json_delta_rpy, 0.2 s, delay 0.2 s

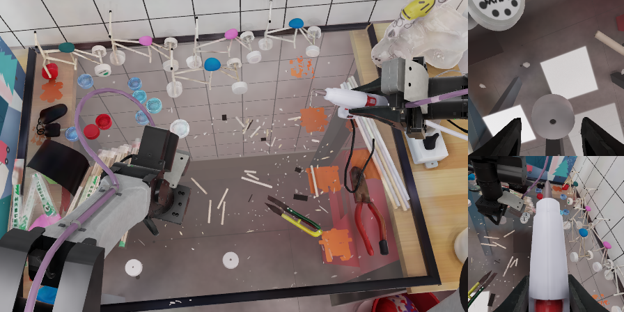R 357 -180 281, 27 87 -42, 95 -16 28, 24. L 307 136 15, 17 -6 -98, -34 -94 0, 44. Camera 56 28 853, 38 -3 -93, -8 -100 0

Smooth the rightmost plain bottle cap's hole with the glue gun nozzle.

{"right": {"grip": 0.10}, "left": {"position": {"x": -19.5, "y": -18.4, "z": 10.7}, "rotation": {"roll": 0.0, "pitch": 0.0, "yaw": -1.8}}}
